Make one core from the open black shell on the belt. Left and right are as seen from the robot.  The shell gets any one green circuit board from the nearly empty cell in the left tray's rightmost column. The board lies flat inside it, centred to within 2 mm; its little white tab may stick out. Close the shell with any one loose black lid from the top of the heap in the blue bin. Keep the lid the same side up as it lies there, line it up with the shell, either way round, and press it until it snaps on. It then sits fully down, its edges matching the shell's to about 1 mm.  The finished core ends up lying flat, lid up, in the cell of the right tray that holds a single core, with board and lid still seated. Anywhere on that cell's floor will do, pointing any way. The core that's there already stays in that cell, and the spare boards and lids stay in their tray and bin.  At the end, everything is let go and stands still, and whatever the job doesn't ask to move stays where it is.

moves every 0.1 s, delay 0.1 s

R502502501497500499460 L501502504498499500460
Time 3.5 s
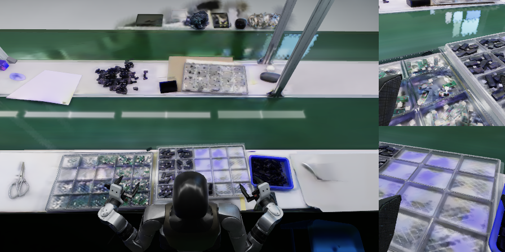C557 R573736327460530587591505540083e562737258 L436733329535524591593498464082e452744264

R504503501495501498460 L502503508496497500460
R509507503489502497473 L504507517492494501473
R513511504484504495492 L505509525489491501492e487496507
R515514504480504494500 L506512530485489501500e481496515
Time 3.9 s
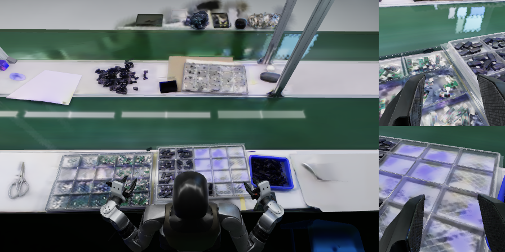C557 R575737328462540583592505539041e566734259 L437735334528531591596496471041e450743267

R517515503479505494500 L509514532484488500500
R517515503479505494500 L509516533483488499500
R519516503479506494500 L507519531482487500500
R519516503479506494500 L505520530481486500500
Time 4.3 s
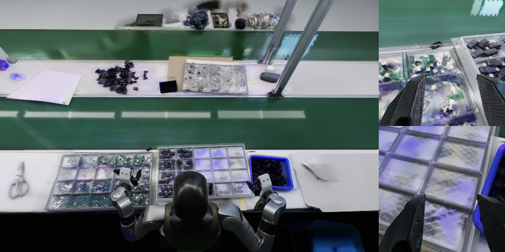C557 R579741329468560573593507535041e575728262 L440738345518545588598493484041e444742276

R520515504479506493500 L508521529481487500500
R520514504479507493500 L516517529482490497500
R520514503479507493500 L517515531482489496500
R520514503479507493500 L515517530481489497500
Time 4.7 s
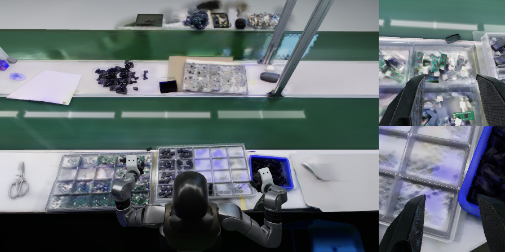C557 R585747331478582553596508528041e583719270 L442744359501564577600494504041e437735292

R520513503479506493500 L510518529481488498500e491475532
R521513503479506493500 L509517531482487499500e498476536
R521514502479506493500 L507518531483486499500
R520514501479507493500 L506520532483486498500
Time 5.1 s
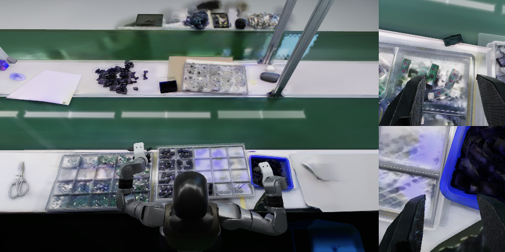C557 R592751332487594531597506522041e587711281 L446749370491578562598496519041e437728306

R518514500480506494500 L503521529484487499500
R514511498485505496500e499480522 L498515519489491501500
R513509496487504496500e498484518 L494513515492493501500
R509506498490503497500 L496510515495494500500e516492518
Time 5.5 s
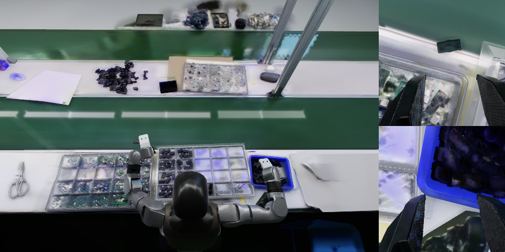C557 R596755333493599514598504517041e587706290 L447756377486587547596500530041e443724317

R510505500492503496500 L497508517496495499500e516491519
R512504497492503496500 L496506514497496499500
R512501498494503496500 L494502512498496500500
R509500500496502497500 L499500510
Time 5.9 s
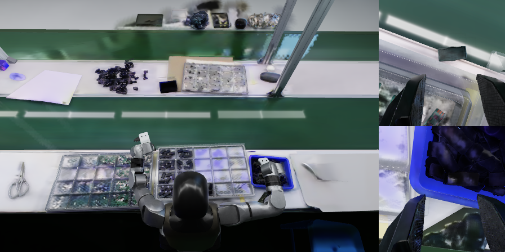C557 R597757333496600503599504515041e586704296 L446761382484590539593501536041e448721322

R507500500497502497500 L500499509500499500500
R507498502499502497500 L500497509
R507498503499502497500 L500496510501499500500
R507497503499502498500 L501496510
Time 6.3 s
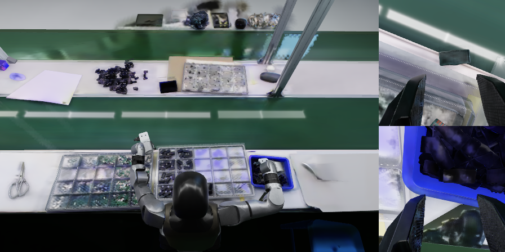C557 R598758333497600499599503514041e586704298 L446763382484592537593501537041e449719324

R506497503 L501496510501499500500
R507497503499501497500 L501496509
R505497504 L501494508
R505496504 L501493507
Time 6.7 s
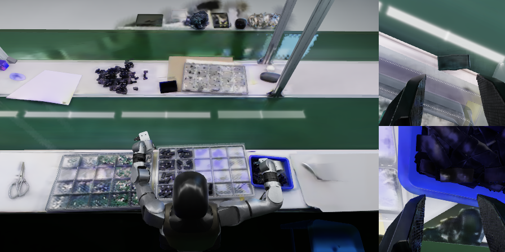C557 R599758333498600496599503514041e585704299 L445765384484592535592502539041e451717326

R504496503 L502492507
R504495504 L502491507
R503495504 L502491506
R503496503 L503491506
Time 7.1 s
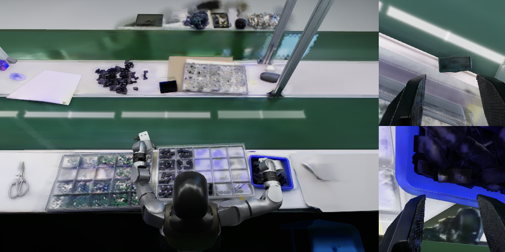C557 R599758333499600496599502514041e585704300 L445765384484592535592502539041e451717326

R502497502 L503493505
R502498501 L502494504
R502498501 L501496503
L500498502
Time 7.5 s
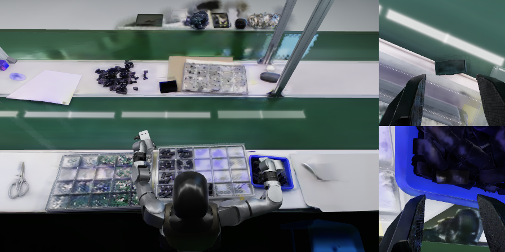C557 R599758333499600497599501513041e585704300 L446763385484591537592501538041e451716326

hold
hold
hold
hold
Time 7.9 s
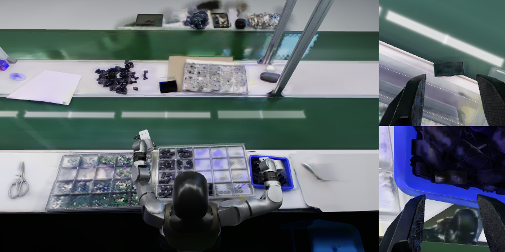C557 R600757334499600497599501513041e585704300 L446763386484591537593501538041e451716327

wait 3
L500501501500499500495
L500503501500499500495
L499505502
L498507504
L497509504500499500500
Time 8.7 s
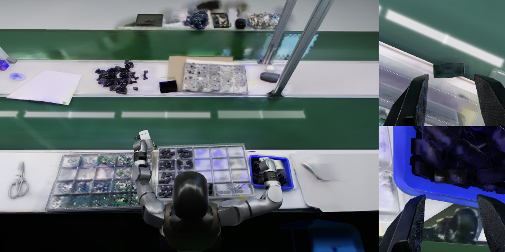C557 R600757333500600497599501513041e585704300 L446764386484591537592501539037e452715327

L496510502
L497511500
L498510500
L499509501e508497504
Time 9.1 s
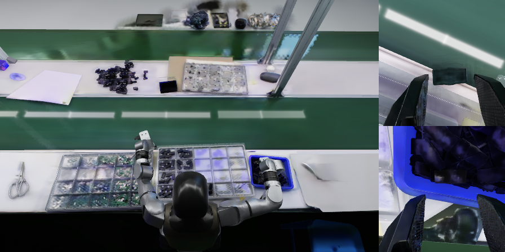C557 R600757333500600497599501513041e585704300 L446768387484591538592500539037e455714329

L498509500
L497506499
L498505499
L499505499e505498502
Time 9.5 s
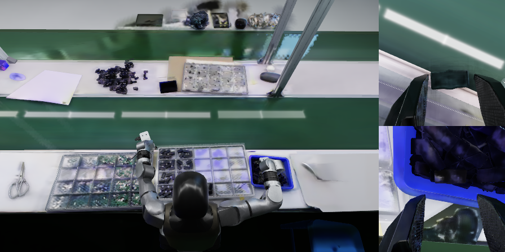C557 R600757333500600497599501513041e585704300 L445769387484591538592500540037e456713329

L498506498
L500507497
L500507497e507498503
L500508497e508497504
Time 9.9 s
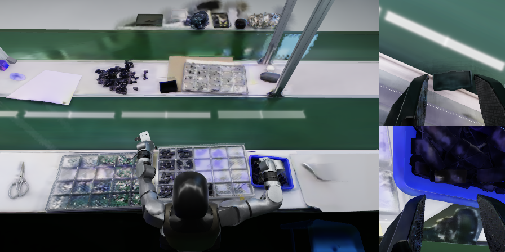C557 R600757333500600497599501513041e585704300 L445771388483591538592501539037e457713329

L499507498e508497504
L499507497
L499506496
L499506495
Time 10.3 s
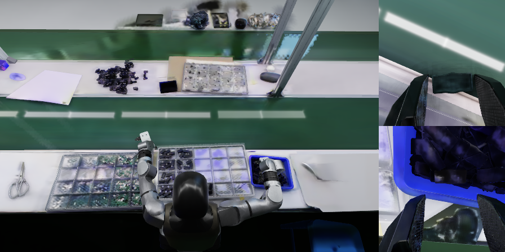C557 R600757333500600497599501513041e585704300 L445771388483590539592500539037e458712330

L499506495
L500506495
L500505496
L500505496
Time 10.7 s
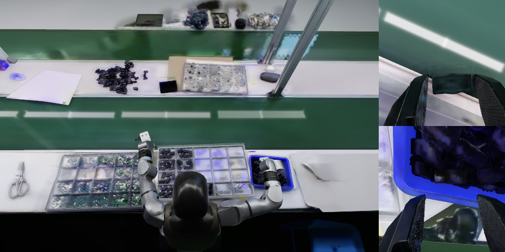C557 R600757333500600497599501513041e585704300 L445771388483590539592500540037e459712330

L500505495
L500505495
L500505495
L500505495498500500463
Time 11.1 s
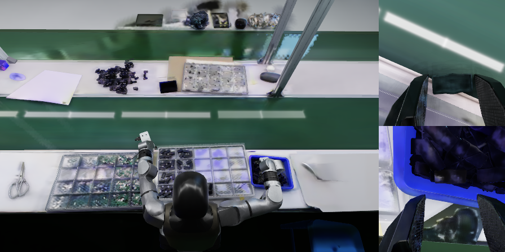C557 R600757333500600497599501513041e585704300 L445771388483590539592500540037e459712330

L500505495498500500463
L501505496498500500468
L501505496498500499468
L501505495498500499468
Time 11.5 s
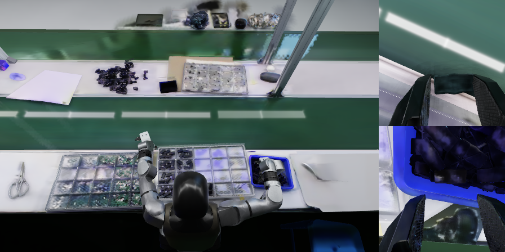C557 R600757333500600497599501513041e585704300 L445771388482590539592501540032e458712330

L501497496
L501490496
L501477497
L501464500
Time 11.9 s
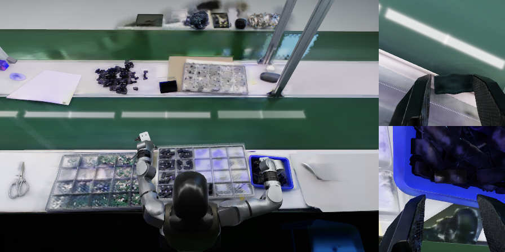C557 R600757333500600497599501513041e585704300 L444770387482591536592502540032e456712329

L505459499
L506462495
L505473498
L505485501502501498490
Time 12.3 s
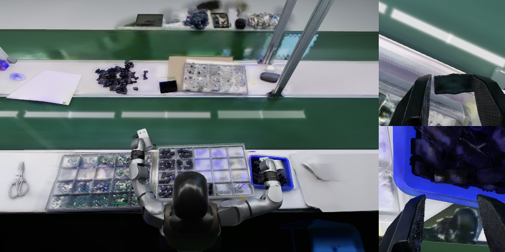C557 R600757333500600497599501513041e585704300 L445758385482592536592502539032e449711327

L502493502
L501494503
L501494503
L501494503
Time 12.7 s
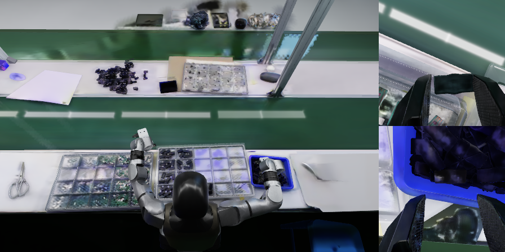C557 R600757333500600497599501513041e585704300 L445757385483592536592502539032e449711326

L501495503
L500497502
L499498501
hold
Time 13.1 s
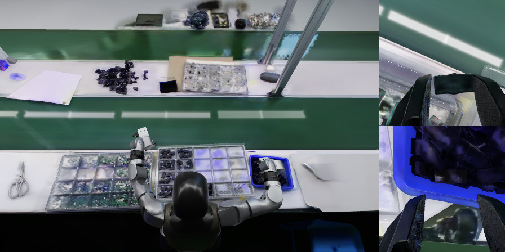C557 R600757333500600497599501513041e585704300 L445756385483591537592501539032e449711326

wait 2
L502500501501502501490e500501500
L512498505502507501490e502501501
L526496511505514501490e505501503
L542495514506522502490e509500505
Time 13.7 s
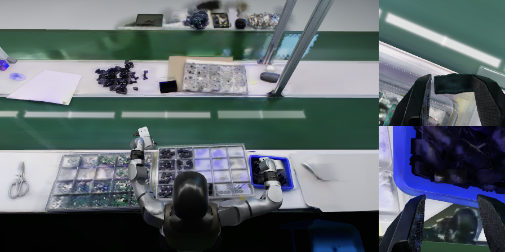C557 R600757333500600497599501513041e585704300 L448755387486590541594500534032e450711327

L558493515508530502490e512500506
L572492512508536502490e514500507
L582493504508541502490e516500508
L590495493507545503490e518500507
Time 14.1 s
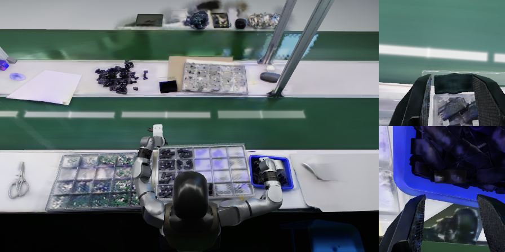C557 R600757333500600497599501513041e585704300 L469752391502586551600498500032e453711328

L593498480506548503490e518500507
L593500467503550503490e520499507
L587504453501551504490e520499506
L577508443499550506490e520498505
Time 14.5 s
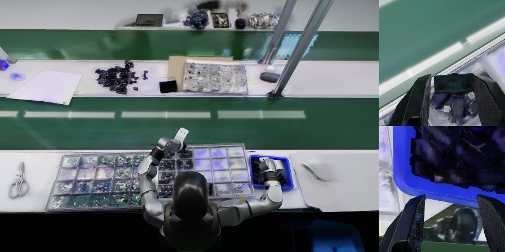C557 R600757333500600497599501513041e585704300 L505751381534583544578501438032e460711331

L565511435498548507490e519499504
L551514432497545508490e518499503
L537514434496541508490e516499502
L525513440495535508490e514499502
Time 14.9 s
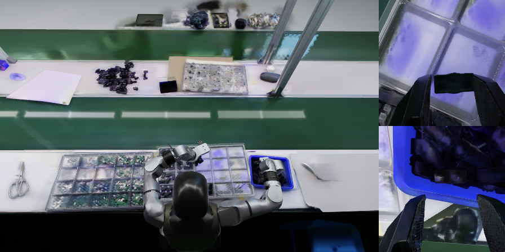C557 R600757333500600497599501513041e585704300 L525755357545587518532503405032e467710332

L516512448496529507490e512499501
L508509460497522506490e509500501
L505506475498514504490e506501500
L503503488499506502490e504501500
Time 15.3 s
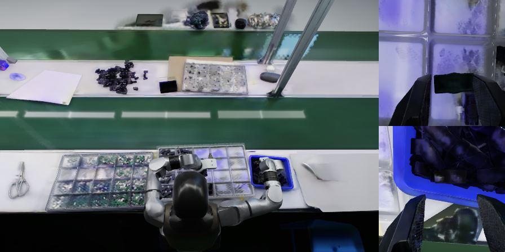C557 R600757333500600497599501513041e585704300 L529758343542591503505500400032e470709333

L502501496
L502500498
L502499498
L502499498
L502499499
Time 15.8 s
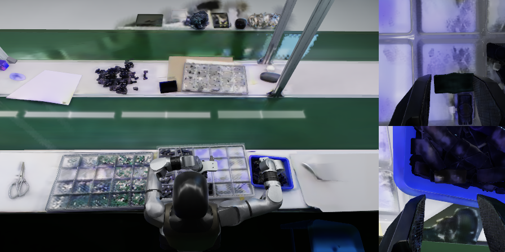C557 R600757333500600497599501513041e585704300 L529758342540592501502500400032e471709333

L502499500
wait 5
L501502500499502500490
L502504500
L500505501
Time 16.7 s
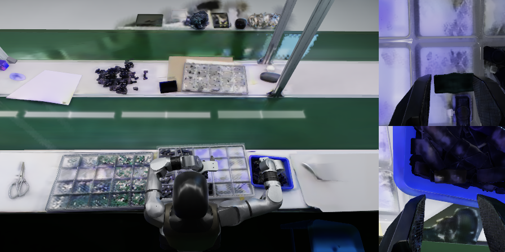C557 R600757333500600497599501513041e585704300 L530758341541591499501499400032e471709333

L500505502501502500490
L500506501501503500490
L500507502501504501490
L499507502501503501490
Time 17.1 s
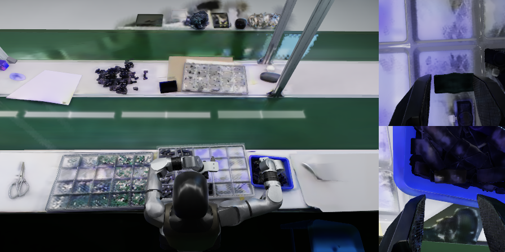C557 R600757333500600497599501513041e585704300 L531760341542591498497499400032e471710333

L499507502
L500506501501502501490
L499507501
L499507501
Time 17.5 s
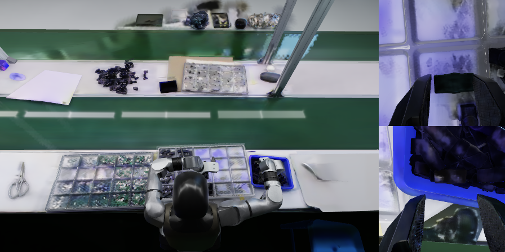C557 R600757333500600497599501513041e585704300 L531761342542591498495500400032e472710332

L499507501
L499507501
L498507501
L498507501
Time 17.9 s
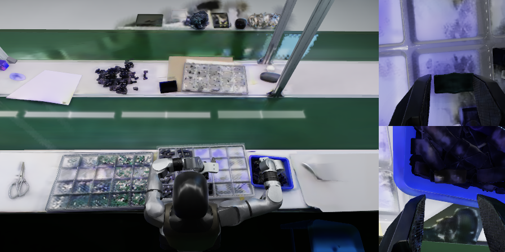C557 R600757333500600497599501513041e585704300 L531763342542591498495500400032e472711332

L498507500
L498507500
L499506500
L499506501
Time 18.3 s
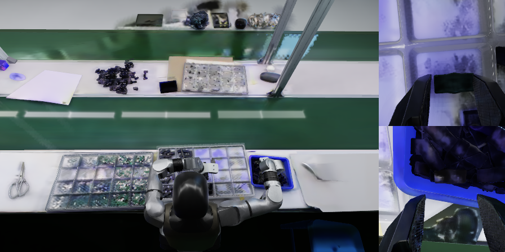C557 R600757333500600497599501513041e585704300 L531765341542591497495499400032e472712332

L498506501
L498507500
L499506500
L498506501
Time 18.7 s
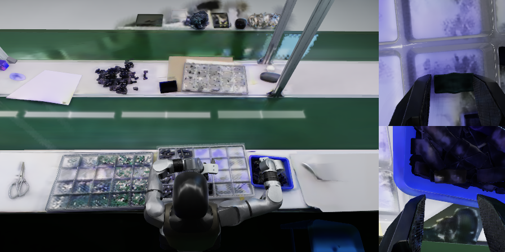C557 R600757333500600497599501513041e585704300 L531766342542591497495500400032e472713332

L497508500
L496509499
L500500500500500500490
L500500500
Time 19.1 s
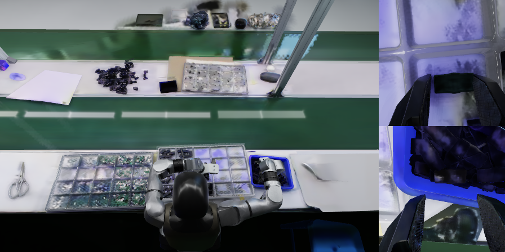C557 R600757333500600497599501513041e585704300 L532766342544590498494501400032e472713332

hold
hold
hold
hold
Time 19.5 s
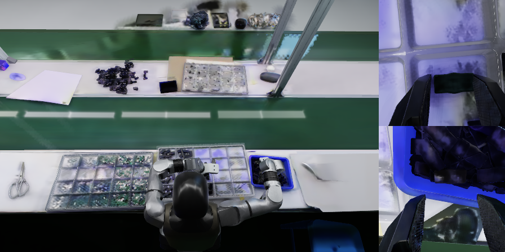C557 R600757333500600497599501513041e585704300 L532766342544590498494500400032e473713332

L498501500500500500514
L498501500500500500505
hold
hold
hold
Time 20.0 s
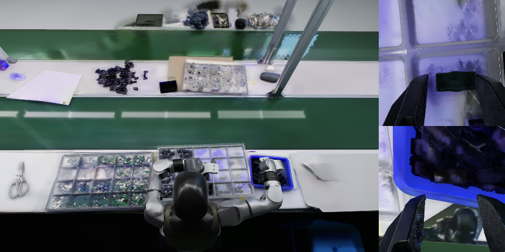C557 R600757333500600497599501513041e585704300 L532766342544590498495500400037e472713332

hold
hold
L500494500
L500487500
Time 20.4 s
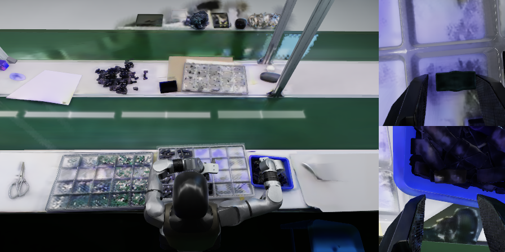C557 R600757333500600497599501513041e585704300 L532766342543590498495501400037e472712332

L500474500
L503462500
L503471500
L503486499
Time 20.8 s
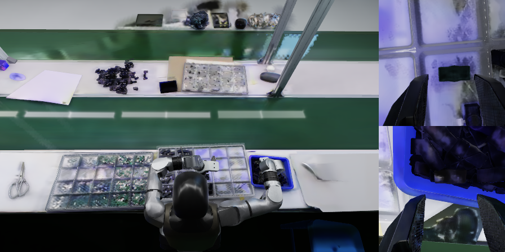C557 R600757333500600497599501513041e585704300 L531757343542591499495501400037e472708333

L502495500
L502495501
L502496501
L502496501
L502496501
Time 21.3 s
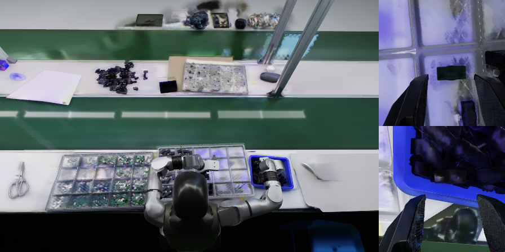C557 R600757333500600497599501513041e585704300 L532757342543590498495500400037e472707333

L502497501
L501499500
hold
hold
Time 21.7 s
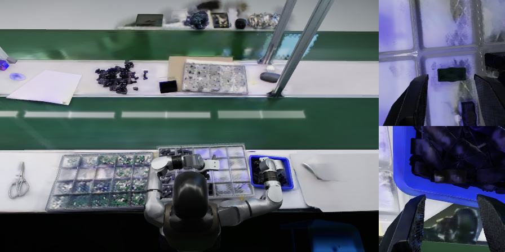C557 R600757333500600497599501513041e585704300 L532756342543590498495501400037e471707333

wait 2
L498501502501500501500e499499500
L491501508502499501500e494498500
L480501517503498502500e486496500
L468502525505497504500e478494499
L457502529507498506500e473492497
L448502529507498507500e468490494
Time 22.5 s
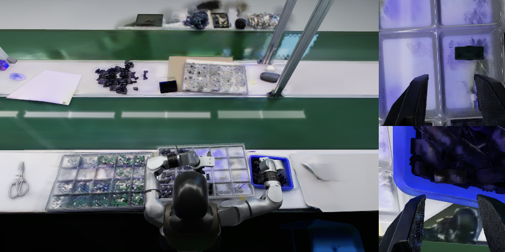C557 R600757333500600497599501513041e585704300 L524756349541591503499503400037e466705332

L439502527507498509500e464488491
L432502522506499511500e463487487
L426502515504499513500e463487482
L422502506501500514500e463487478
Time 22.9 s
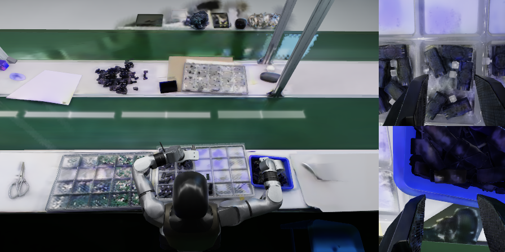C557 R600757333500600497599501513041e585704300 L497756359529595512504511401037e451701328

L421502496499500514500e465488475
L423501488497500514500e468489472
L428501481495500514500e472490471
L435502476493499513500e477492472
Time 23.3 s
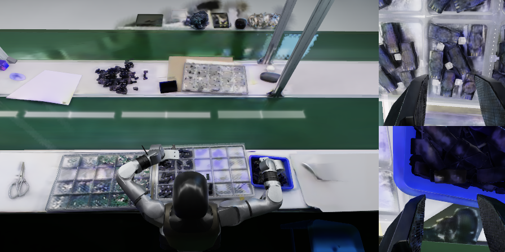C557 R600757333500600497599501513041e585704300 L469756357513599510505509401037e439696319

L444502473492499511500e482493474
L454502474492499509500e486495478
L466502478494500507500e490497482
L478502485496500505500e494498489
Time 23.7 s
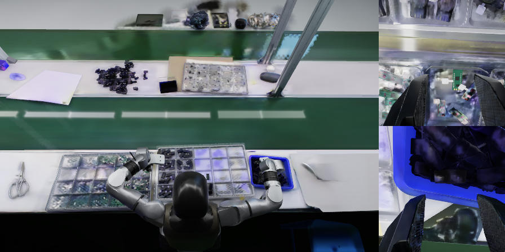C557 R600757333500600497599501513041e585704300 L453756350503600503507503400037e433694311

L489502492497500503500e498499495
L495502496
L496502498
L497502499
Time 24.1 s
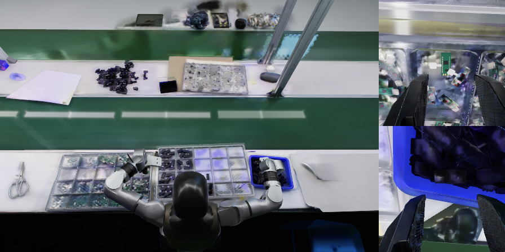C557 R600757333500600497599501513041e585704300 L450756347501600500506500400037e432694309

L497502499
L497502499
L497501500
L498501500
hold
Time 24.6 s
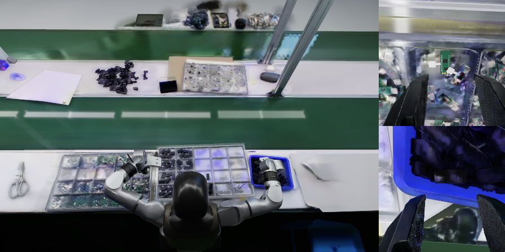C557 R600757333500600497599501513041e585704300 L449756347500600500507500400037e432694309

hold
hold
L500502500500500500486
L501504501500500500486
